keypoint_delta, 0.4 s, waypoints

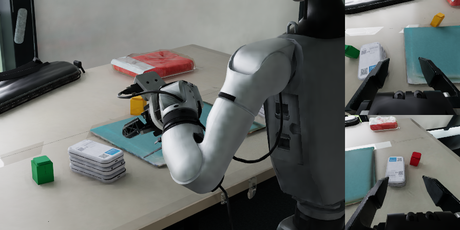R 283 479 1369, -37 52 77, 90 0 43, 73. L -63 476 1133, -54 56 63, 76 0 65, 63. Camera 550, 0 37 93, 100 0 0

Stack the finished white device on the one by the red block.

R500497502494496499502499503 L500500500503500503496500497
